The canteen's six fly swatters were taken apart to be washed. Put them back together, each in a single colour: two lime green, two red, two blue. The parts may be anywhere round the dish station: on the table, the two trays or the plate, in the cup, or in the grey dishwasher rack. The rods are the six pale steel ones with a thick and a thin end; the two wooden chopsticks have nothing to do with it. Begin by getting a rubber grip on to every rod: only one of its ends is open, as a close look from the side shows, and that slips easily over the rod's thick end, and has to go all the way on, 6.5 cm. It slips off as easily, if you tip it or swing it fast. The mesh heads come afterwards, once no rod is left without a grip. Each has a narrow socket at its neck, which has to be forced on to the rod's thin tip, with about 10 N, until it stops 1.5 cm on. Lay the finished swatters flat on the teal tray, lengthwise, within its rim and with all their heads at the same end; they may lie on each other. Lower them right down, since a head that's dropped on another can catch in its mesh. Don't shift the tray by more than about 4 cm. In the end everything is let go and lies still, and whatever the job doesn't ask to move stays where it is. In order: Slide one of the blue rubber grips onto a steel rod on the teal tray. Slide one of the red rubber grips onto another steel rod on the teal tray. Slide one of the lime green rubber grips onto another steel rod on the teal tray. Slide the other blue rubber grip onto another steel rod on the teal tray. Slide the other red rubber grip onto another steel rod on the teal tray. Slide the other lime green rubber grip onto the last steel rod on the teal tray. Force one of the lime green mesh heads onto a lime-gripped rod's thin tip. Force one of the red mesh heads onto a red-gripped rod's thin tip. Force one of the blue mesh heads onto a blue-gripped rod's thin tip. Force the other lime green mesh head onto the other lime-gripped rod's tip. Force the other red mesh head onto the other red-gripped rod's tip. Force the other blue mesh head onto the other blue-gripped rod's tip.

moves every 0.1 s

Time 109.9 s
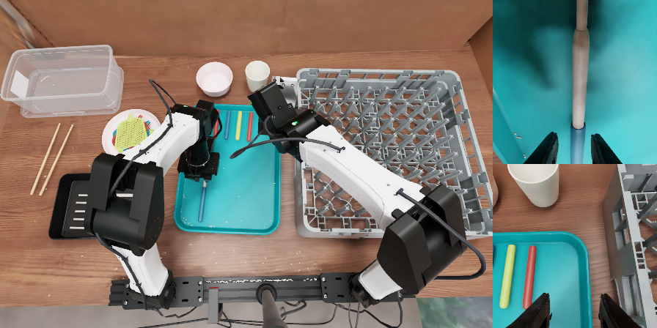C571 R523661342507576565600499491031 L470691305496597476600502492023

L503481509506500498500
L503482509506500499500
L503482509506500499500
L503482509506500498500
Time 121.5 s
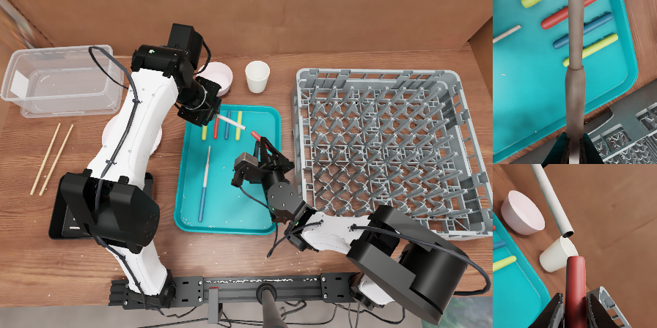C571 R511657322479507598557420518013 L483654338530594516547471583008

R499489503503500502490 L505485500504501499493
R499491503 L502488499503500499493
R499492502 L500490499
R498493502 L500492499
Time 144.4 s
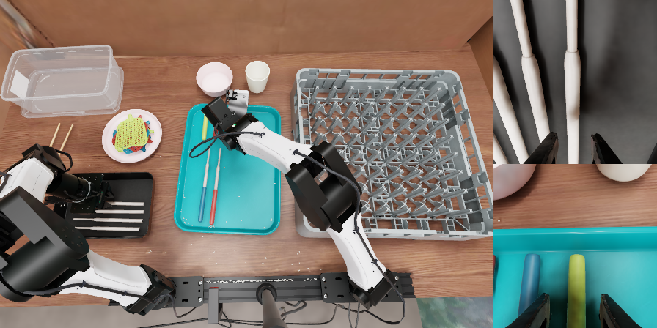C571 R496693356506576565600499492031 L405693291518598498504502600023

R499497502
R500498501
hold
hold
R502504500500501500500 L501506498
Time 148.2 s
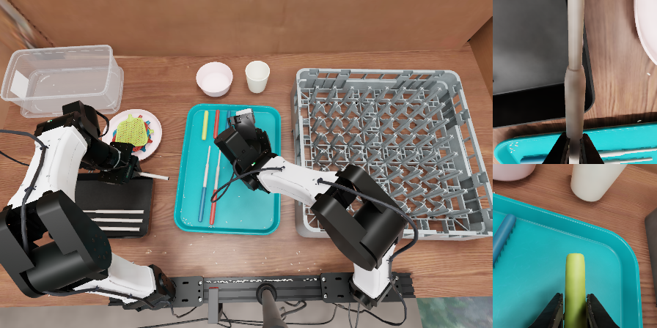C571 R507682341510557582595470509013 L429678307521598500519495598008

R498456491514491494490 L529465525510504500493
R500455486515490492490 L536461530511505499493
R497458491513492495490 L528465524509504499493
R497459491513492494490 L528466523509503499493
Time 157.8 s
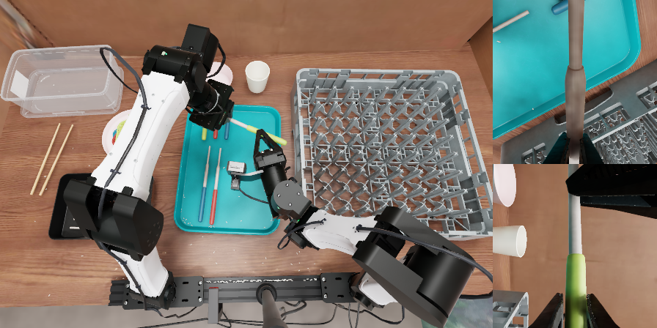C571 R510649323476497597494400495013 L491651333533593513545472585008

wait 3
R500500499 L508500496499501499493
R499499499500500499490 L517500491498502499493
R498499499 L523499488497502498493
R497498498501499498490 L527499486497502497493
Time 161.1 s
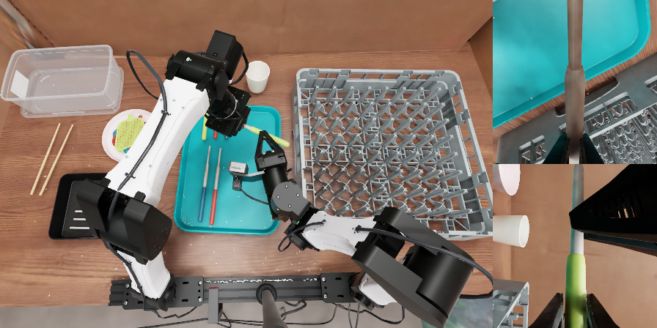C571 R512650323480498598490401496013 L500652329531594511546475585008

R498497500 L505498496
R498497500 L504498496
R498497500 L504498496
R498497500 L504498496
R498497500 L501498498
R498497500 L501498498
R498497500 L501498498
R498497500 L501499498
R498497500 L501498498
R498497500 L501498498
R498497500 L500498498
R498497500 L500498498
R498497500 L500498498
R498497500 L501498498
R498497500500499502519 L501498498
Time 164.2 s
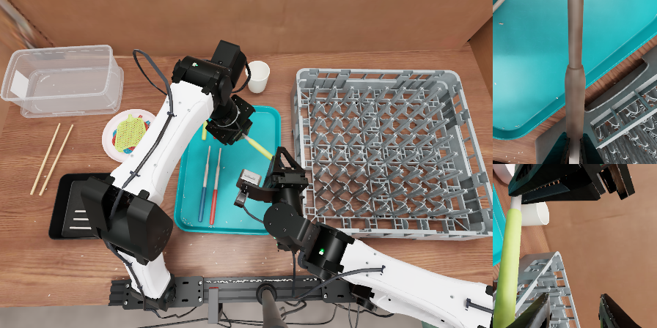C571 R520641307496517599525405517030 L500656323530595502569477569008

R520507524492520530500 L492532476495528508493
R517512525492519529500 L493533476495528508493
R515515525492518528500 L493534475494529508493
R514516525491517528500 L493534474494529509493
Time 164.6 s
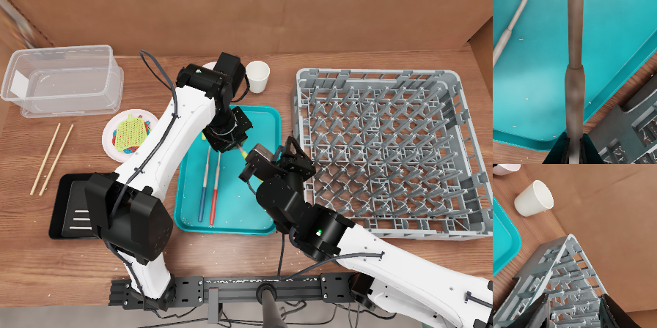C571 R526643314507528596550416521030 L496662319523597495585483550008

R513516525491516527500 L494535474493529509493
R511516526491516527500 L495536473493529509493
R511518525491516526500 L495537472493529509493
R511519525491516526500 L495536472493529509493
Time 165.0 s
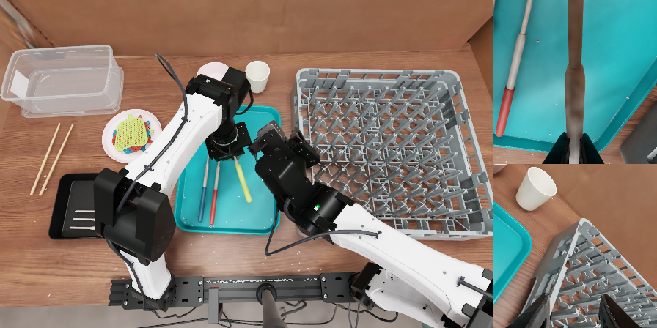C571 R529647322512541590571433520030 L494670313513598488596491526008

R511519525491516525500 L494536474493530509493
R511519525490516525500 L494536475494530509493
R511520525490516524500 L495539479494524508493
R511521524490516524500 L497541482495518506493
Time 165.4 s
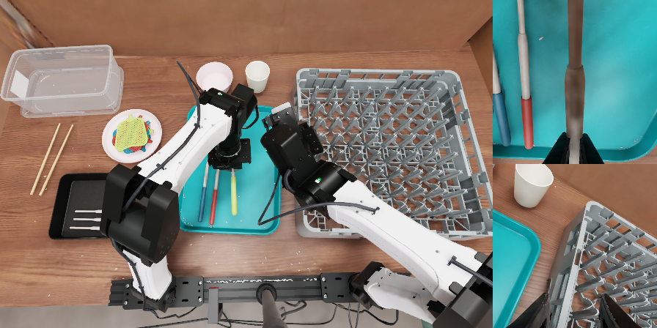C571 R532650329513554583588454515030 L493677308503599484600497502008

R511522524489516524500 L498541486495511505493
R511522524489516523500 L498540486494507504493
R511522524489516523500 L499539487494504504493
R511523524489515523500 L499539486494503503493
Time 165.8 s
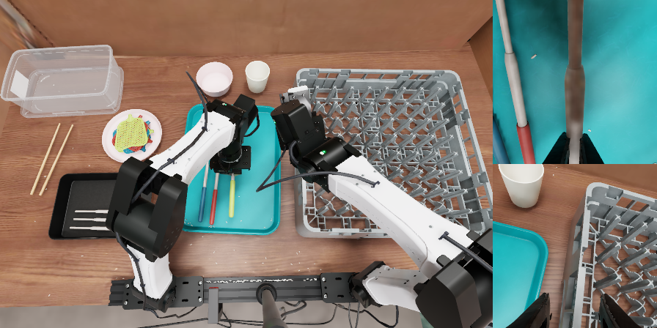C571 R535654336510565575597477506031 L492687308501599485600498496008

R511523524488515523500 L499534484494502503493
R511524523488515522500 L498529482494502503493
R507520516491511515500 L498525484494502503493
R505517508494508509500 L499523485494502503493
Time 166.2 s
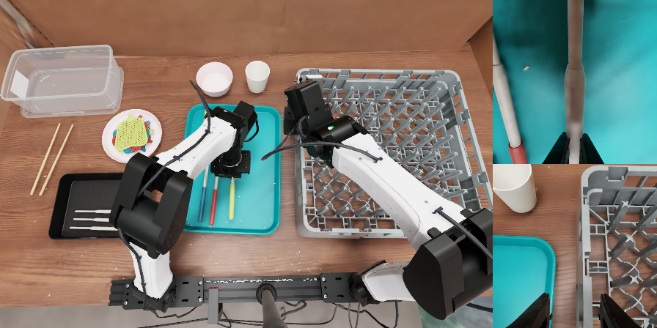C571 R537657342504574568600498497031 L492692307501599484600499496008

R504513504496505504500 L499522485494502503493
R506512504497505501500 L499521485495502503493
R508512504498505499500 L499518485495502502493
R510512504498505498500 L499516485494502503493
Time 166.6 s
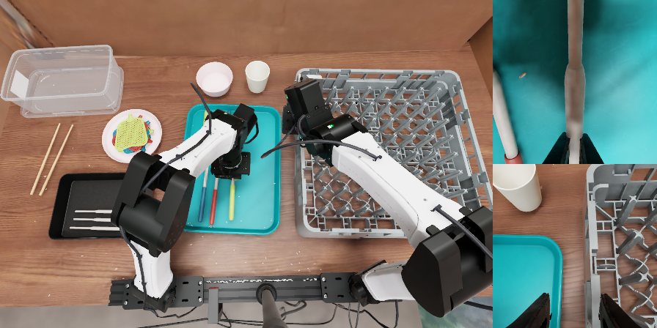C571 R536658342502575566600502495031 L492694307501599484600499496008

R509511503498504498500 L500514486494502503493
R507506502499503498500 L500514486494502502493
R505502501 L500512487495502502516
R503500501 L500511487495502502516
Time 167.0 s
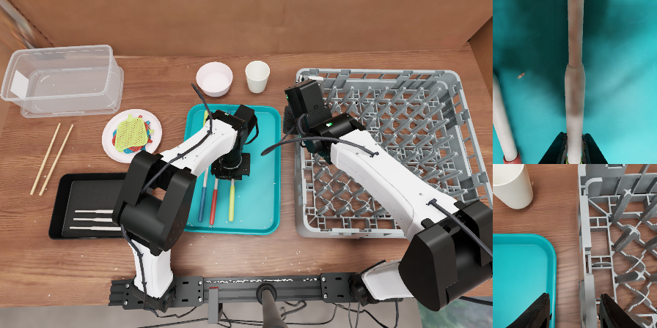C571 R538661342504576565600501493031 L491695306500599483600499496017

R502500501 L500510488496501502512
L501508492497501501500
L500504495
L500501498
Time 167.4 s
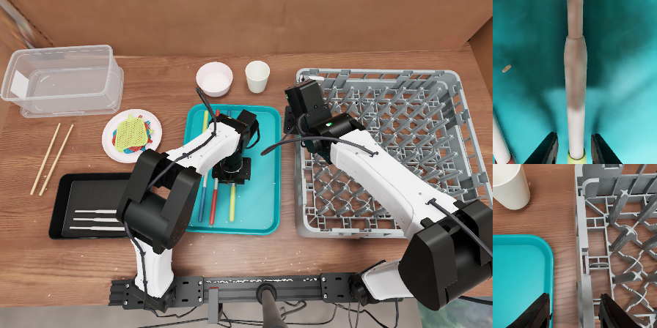C571 R538661342505576565600500492031 L491698304498598480600501494023

L503492504
L505485508
L508481513
L508479513
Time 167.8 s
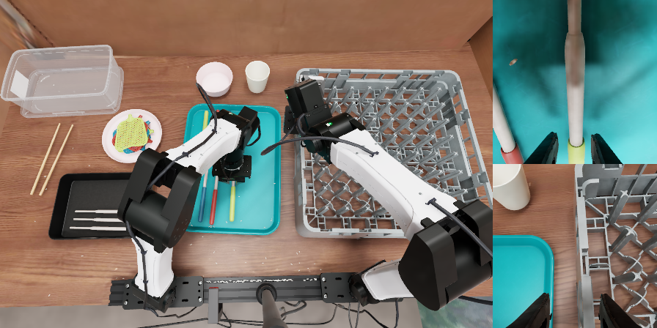C571 R538661342505576565600500492031 L492695305497598479600502494023

L505481509
L503483505
L503482506
L504481507503500498500
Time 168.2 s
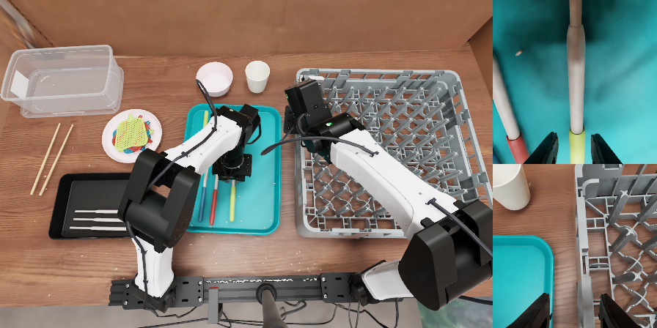C571 R538661342505576565600500492031 L491693304496597477600503494023

L504479507504500498500
L505478508505499498500
L505478508505500497500
L505479509505499497500
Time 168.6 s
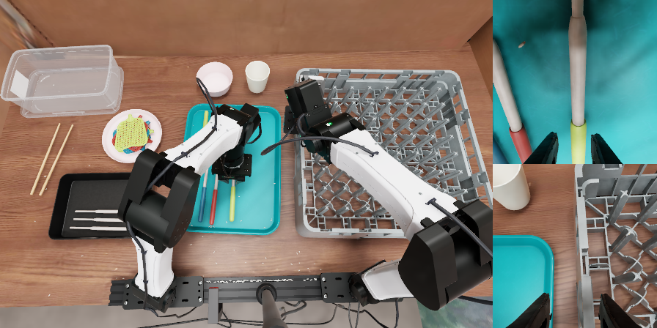C571 R538661342505576565600500492031 L491692304495597475600503494023

L505480509506499497500
L505481510506499497500
L505481510506499497500
L505481510506499497500
L505481510506499497500
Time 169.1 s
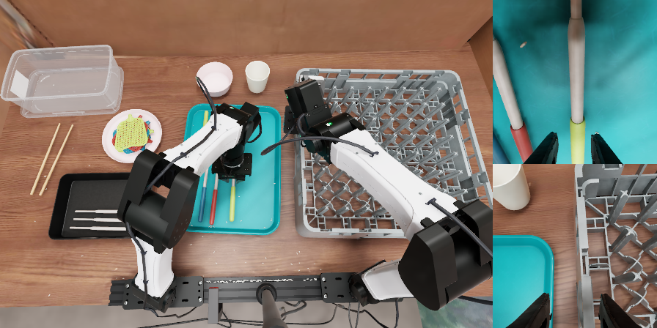C571 R538661342505576565600500492031 L492690305496597477600503494023

L504484508505500497500
L502490504503500498500
L501497501
hold
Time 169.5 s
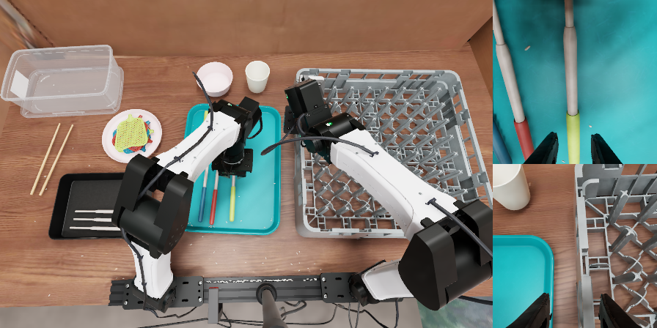C571 R538661342505576565600500492031 L493687306498598481600501494023

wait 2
L491489498500493500500
L483477496500485500500
L483474496501484500500
L473478496501480499500
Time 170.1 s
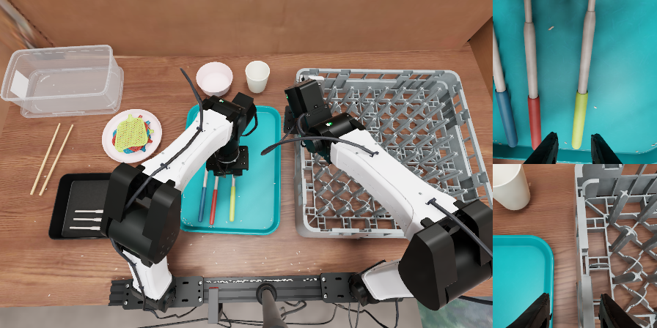C571 R538661342505576565600500492031 L489679305500598482600501503023

L465486493499478500500
L466494489497480501500
R491504502 L464500487497481501500
R481509504 L462504484496481500500
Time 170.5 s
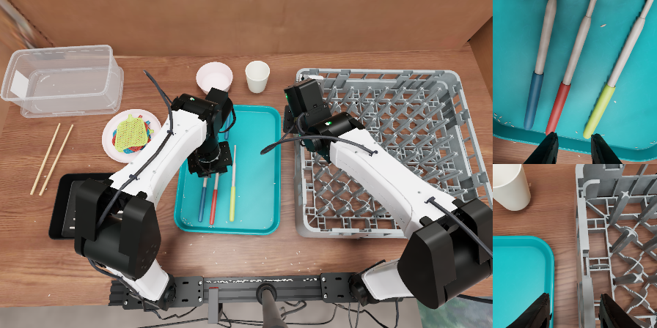C571 R538661343506576565600500492031 L479675303503599483597501523023

R477512504 L460505485497481500500
R472512503 L460505487498480500500
R471509504 L459506486498480500500
R472507505503502501500 L461507487498481500500
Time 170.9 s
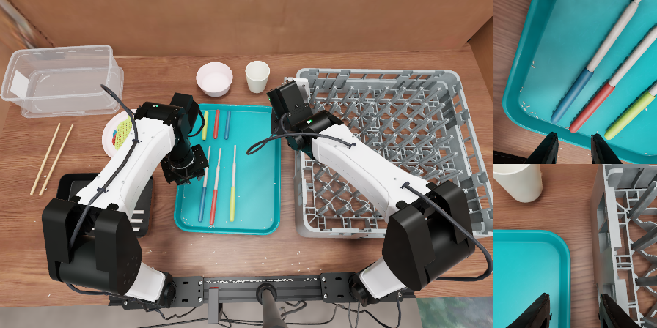C571 R530666344505577563600498494031 L465674300506598483591502542023

R472508506503502501500 L460507487498481500500
R472509506503502501500 L459507487499481499500
R473508505503502501500 L461507487499482499500
R472509505502502501500 L461507486499482499500
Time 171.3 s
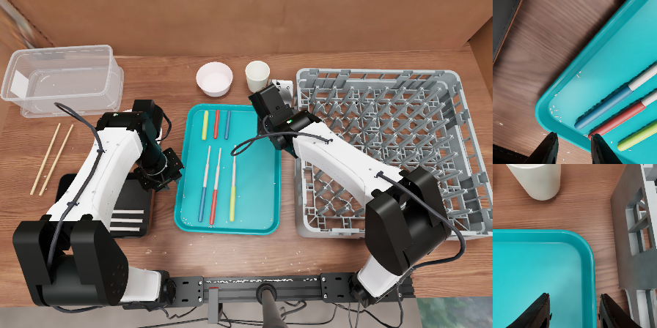C571 R522670346505577563600499494031 L452674297509598485580501560023

R471508505503502501500 L461507486499482499500
R472508505502502501500 L462508486498483499500
R473510503 L462508486498483499500
R472511504 L461508486498483499500
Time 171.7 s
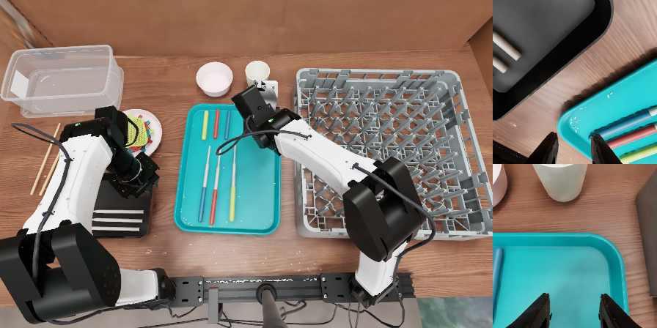C571 R513674349505577564600500493031 L438674294512598487566502575023

R474511502 L462508486499484499500
R473512502 L462507485499484499500
R472512502 L461507485499484499500
R473511502 L463507486499485499500
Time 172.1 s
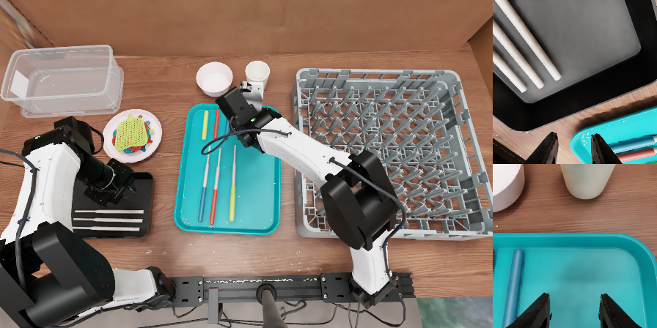C571 R504678351505577564600500493031 L425674290515598490549501587023

R473512501 L462509487499484499500
R471513502 L460511488499483499500
R474512502 L464512492499485499500
R473515503 L467522494499484499500
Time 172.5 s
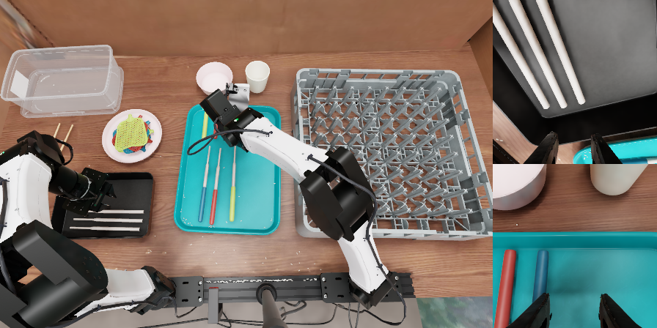C571 R496682353505577564600500493031 L413675287516599494532501595023

R475516504 L472530495499483499500
R477515504 L477531493498484498500
R484515503 L489533491497485496500
R490512503 L498534490496487495500
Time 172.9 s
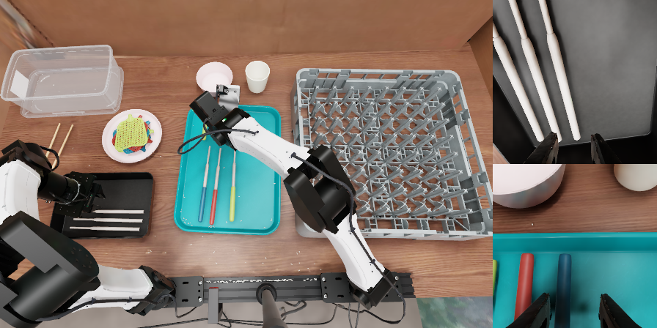C571 R490687356505577564600500493031 L405681288514599499518499598023

R493510503 L503533490496488495500
R495509502 L504530490496490495500
R495508502 L504526491496491495500
R496508502 L504525491496492495500
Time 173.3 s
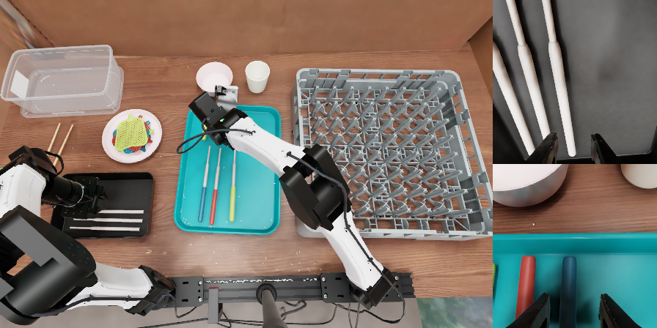C571 R489690357505577564600499493031 L404686288514599500511499599023

R496507503 L504524490496492495500
R497507503 L504524490497492495500
R497506503 L504524490497492495500
R498505502 L505522490496494495500
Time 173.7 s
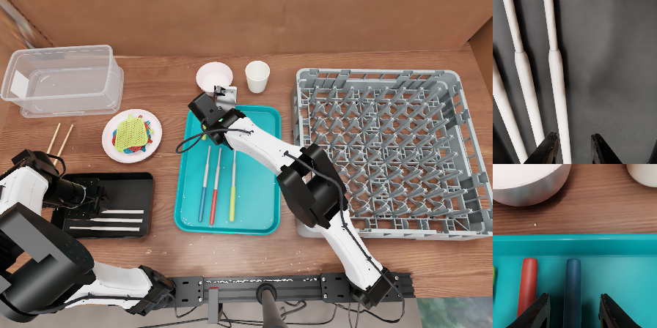C571 R488691358505577564600499493031 L404689288514599501506498600023

R498504501 L506519490496495495500
R498503500 L505517490497496496500
R498502500 L505516491497497496500
R498502500 L505515490497497496500
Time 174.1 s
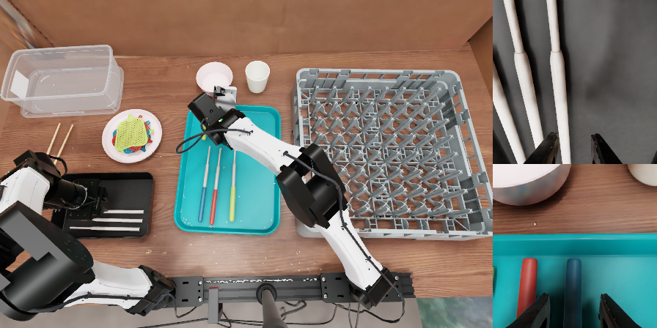C571 R488692358505577564600499493031 L404690287515599500505499600023

R498502500 L505514491497497496500
R499502500 L504511492497498496500
L502507496498498498500
L501503498
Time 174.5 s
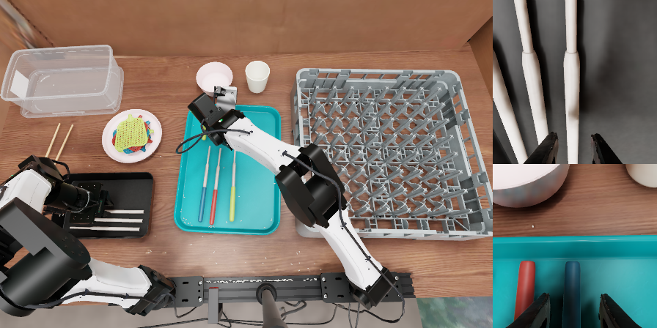C571 R488692358506576565600499492031 L405693285518598498502501600023

hold
R498501499
R498501499
R498501499
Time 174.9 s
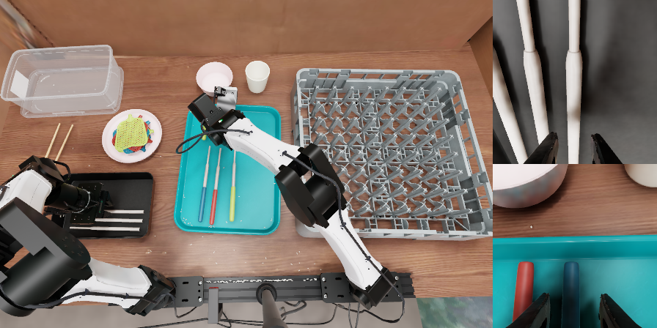C571 R488692358506576565600499491031 L405693285518598498502502600023

R498499499
R498499499
R499498500
hold
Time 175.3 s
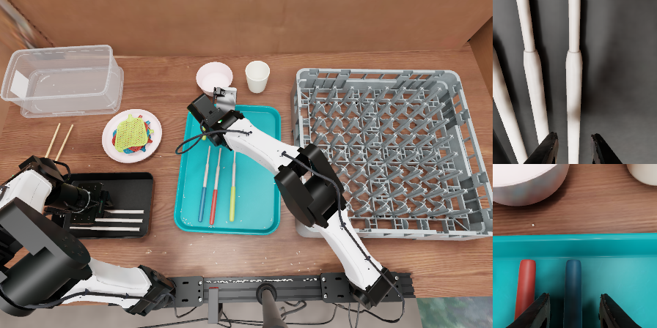C571 R488692358506576565600499492031 L405693285518598498502502600023

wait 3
R499505498500501500500 L501506499
R499511497501502500500 L503512497
R499515497 L503514497
R502520496 L503514497
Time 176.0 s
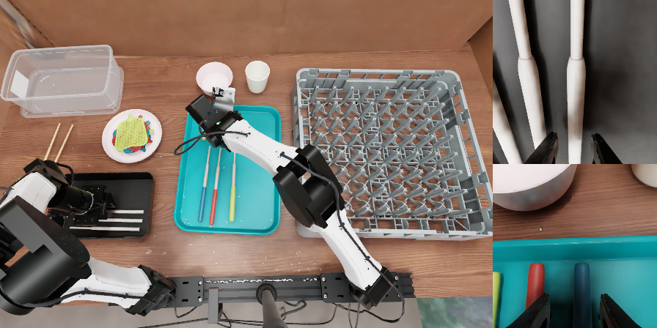C571 R486692359505574567600502491031 L406697285518598499502501600023

R505522495498501497500 L501512499
R507523494497501497500 L501510499
R507520494497500497500 L501506499
R507516494497500497500 L501505499
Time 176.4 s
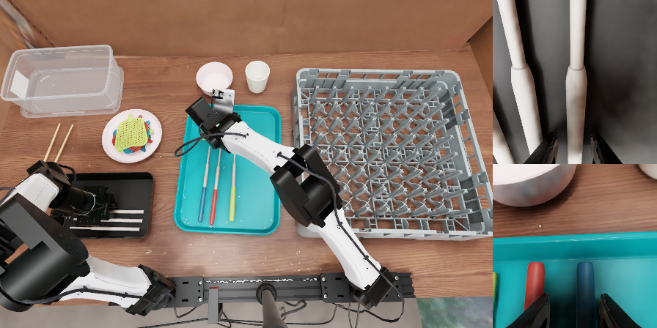C571 R486695359505574567600502490031 L406699285518598499502501600023

R507515493497500497500 L501505499
R507515493497500497500 L501505499
R507515493497500497500 L501505499
R507515493497500497500 L501505499
R506512495498500497488 L501505499500501499490
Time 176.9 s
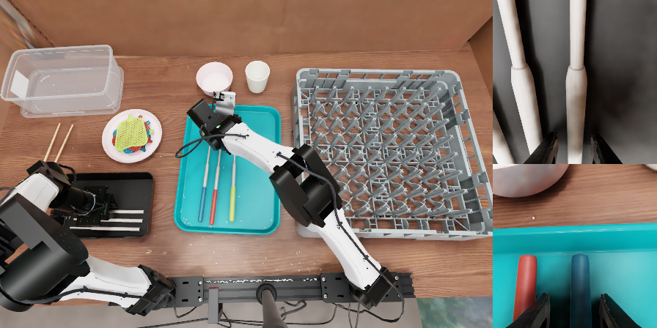C571 R487697358506575566600500490028 L406699285518598499501501600021

R504507497499500498488 L501506499499501499490
R502505498499500499475 L501506497499501499482
R502505498499500499481 L501506497498501499486
R502505498499500499488 L501504496498501499493
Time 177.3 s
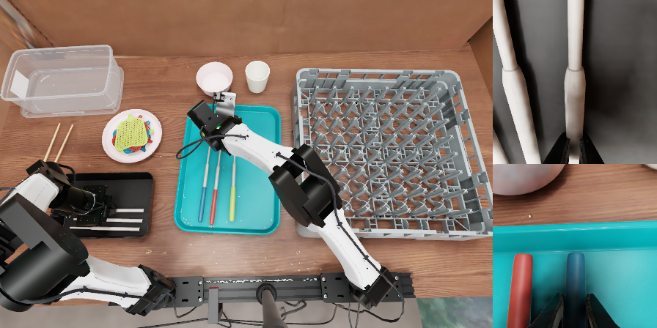C571 R487697358507575566599499490013 L406699285518598500501499600008

R501504498498500499488 L501504496498501500493
R497491503498500499488 L498491501498501499493
R493478509 L494478506
R495462506502499500490 L494463507
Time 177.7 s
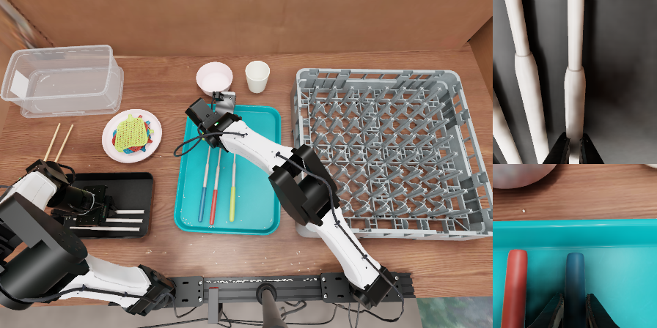C571 R488697357511577563599494490013 L407696284522598497501503600008

R497448502506498502490 L492452510503502504493
R503446496510495499490 L504454516505503504493
R506441490513492497490 L513456525508505505493
R507439489516490495490 L521460531508506504493
